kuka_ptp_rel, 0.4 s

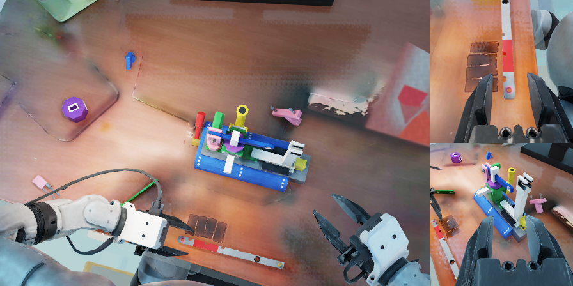R joints -50 -107 99 -32 69 -36 20, 221 -134 182, 54 77 -34, 82 -58 -1, 33. L joints -27 73 -87 -4 -32 -31 -26, 126 65 15, 1 -89 -46, -100 -1 1, 36. Camera 97 3 961, 22 6 -97, 26 -96 0

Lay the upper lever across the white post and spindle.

R: GRIP(34.2)
L: PTP_REL {A1 0.03, A2 -1.75, A3 -0.03, A4 0.25, A5 0.59, A6 1.27, A7 0.94}
L: GRIP(35.9)
